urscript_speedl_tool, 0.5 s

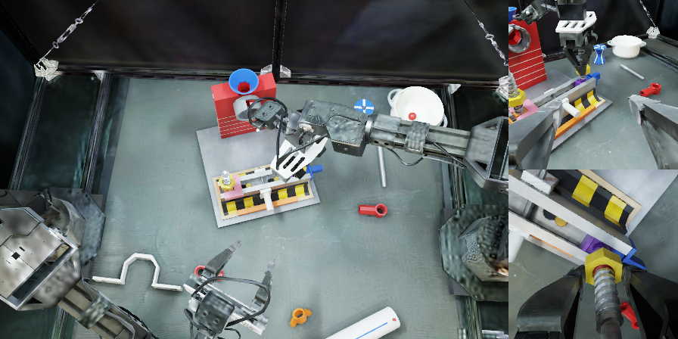R 97 841 326, 0 100 0, 67 0 74, 29. L -2 758 125, 50 8 86, 87 -4 -50, 58. Camera 943, 0 93 36, 100 0 0

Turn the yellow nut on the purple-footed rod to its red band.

speedl(in_tool([0.000, 0.002, -0.002, 0.00, -0.01, -2.02]), a=5) # right
rq_move(255) # right
speedl(in_tool([0.000, 0.000, 0.000, 0.00, 0.00, 0.00]), a=5) # left
rq_move(5) # left
